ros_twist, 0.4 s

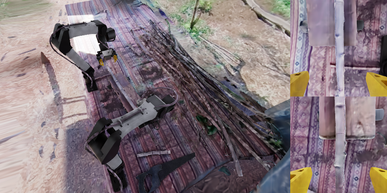R 239 -179 130, -12 38 -92, 99 15 -7, 77. L 169 325 131, 0 -44 -90, -100 -8 4, 78. Camera 96 -508 881, 22 51 -83, 92 -39 0

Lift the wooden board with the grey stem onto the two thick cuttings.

right_twist: {linear: {x: 0.001, y: 0.000, z: 0.002}, angular: {x: 0.00, y: 0.00, z: -0.01}}
right_gripper: {position: 0.078}
left_twist: {linear: {x: 0.001, y: 0.000, z: 0.001}, angular: {x: 0.01, y: -0.01, z: 0.00}}
left_gripper: {position: 0.078}
